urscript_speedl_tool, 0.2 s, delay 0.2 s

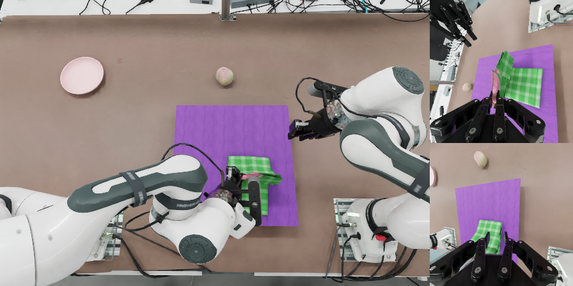R 244 767 275, -35 94 2, 94 35 -4, 40. L 62 791 149, 32 78 53, 9 53 -84, 12. Camera 1042, -2 95 32, 100 2 0

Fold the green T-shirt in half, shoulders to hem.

speedl(in_tool([0.000, 0.000, 0.000, 0.00, 0.00, 0.00]), a=5) # right
rq_move(141) # right
speedl(in_tool([-0.021, 0.098, 0.016, 0.14, 0.01, 0.07]), a=5) # left
rq_move(255) # left
